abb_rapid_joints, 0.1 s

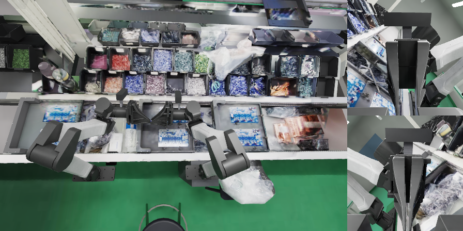R joints 20 94 30 63 -69 44, 233 -16 254, 3 100 -1, 71 -3 -71, 24. L joints -20 101 33 69 72 -47, 236 10 249, -5 -100 1, -70 4 71, 3. Camera 36 -67 956, 31 -6 -95, -1 -100 6
T_ROB_R: MoveAbsJ [19.6,94.3,30.3,62.7,-68.7,43.6], vmax, fine, tool0;
T_ROB_R: g_MoveTo 24.3;
T_ROB_L: MoveAbsJ [-20.3,100.9,33.3,68.8,72.3,-46.7], vmax, fine, tool0;
T_ROB_L: g_MoveTo 2.9;

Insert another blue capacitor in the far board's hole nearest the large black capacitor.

T_ROB_R: MoveAbsJ [19.5,95.1,30.4,62.7,-68.6,43.8], vmax, fine, tool0;
T_ROB_R: g_MoveTo 24.0;
T_ROB_L: g_MoveTo 0.0;
